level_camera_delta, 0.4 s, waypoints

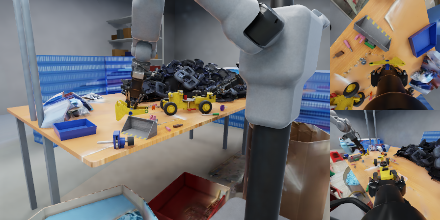R 265 193 1227, -89 45 -6, -6 1 100, 72. L -157 229 957, -26 91 31, -96 -24 -10, 18. Camera 295, 0 23 97, 100 0 0

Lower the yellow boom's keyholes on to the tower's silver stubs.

R500500500500500500501 L527449537520481457482
